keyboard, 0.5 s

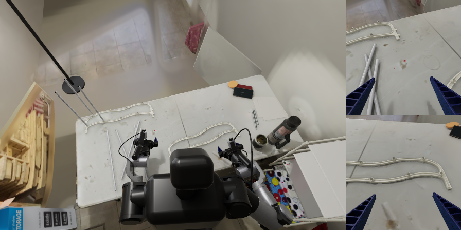R 337 1298 461, -24 57 78, 94 -5 33, 103. L -202 1298 520, 10 57 82, 99 -2 -11, 103. Camera 1447, -2 88 47, 100 2 0

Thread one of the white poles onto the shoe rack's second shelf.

L> a43 f28 s52 k14 j1 x29
